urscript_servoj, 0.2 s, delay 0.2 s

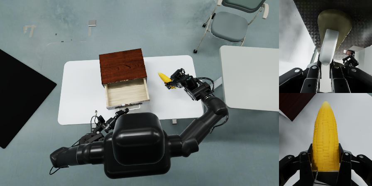R joints 68 -46 -6 71 -98 21 19, 464 -276 102, 45 36 -82, 63 -78 0, 50. L joints 7 39 -29 -111 51 3 -23, 252 57 145, 62 -77 -14, 26 2 97, 14. Camera 29 -26 1193, 31 -2 -95, -9 -100 -1
servoj([1.1783, -0.7989, -0.1098, 1.2320, -1.7153, 0.3743, 0.3399]) # right
rq_move(109) # right
servoj([0.1269, 0.6758, -0.5022, -1.9324, 0.8959, 0.0449, -0.3945]) # left
rq_move(215) # left

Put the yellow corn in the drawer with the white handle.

servoj([1.2978, -0.8866, -0.1014, 1.3715, -1.7506, 0.4650, 0.4112]) # right
rq_move(229) # right
rq_move(255) # left
